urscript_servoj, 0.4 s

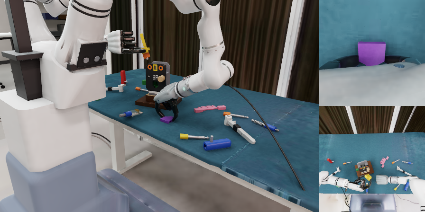R joints 71 -96 -37 -56 -98 70 -8, 346 -100 8, 0 0 -100, -4 100 0, 39, tips -11 95 124, -26 125 149, -24 69 86, -40 74 73, -55 78 62. L joints -57 -86 -8 -55 147 93 52, 329 9 254, 66 -71 -23, -71 -69 11, 39, tips -12 93 123, 3 128 151, 10 72 83, 28 75 80, 45 79 71. Camera -314 -648 377, 70 63 -35, 67 -74 0
servoj([1.2414, -1.6732, -0.6394, -0.9790, -1.7052, 1.2248, -0.1449]) # right
rq_move(161) # right
set_thumb([-0.011, 0.095, 0.124]) # right
set_index([-0.026, 0.125, 0.149]) # right
set_middle([-0.024, 0.069, 0.086]) # right
set_ring([-0.040, 0.074, 0.073]) # right
set_little([-0.055, 0.078, 0.062]) # right
servoj([-0.9944, -1.5071, -0.1392, -0.9519, 2.5643, 1.6222, 0.9149]) # left
rq_move(162) # left
set_thumb([-0.012, 0.093, 0.123]) # left
set_index([0.003, 0.128, 0.151]) # left
set_middle([0.010, 0.072, 0.083]) # left
set_ring([0.028, 0.075, 0.080]) # left
set_little([0.045, 0.079, 0.071]) # left

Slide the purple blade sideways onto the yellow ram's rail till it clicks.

servoj([1.2973, -1.5804, -0.6348, -1.1182, -1.7040, 1.2241, -0.1756]) # right
rq_move(255) # right
rq_move(255) # left
set_thumb([-0.012, 0.092, 0.124]) # left
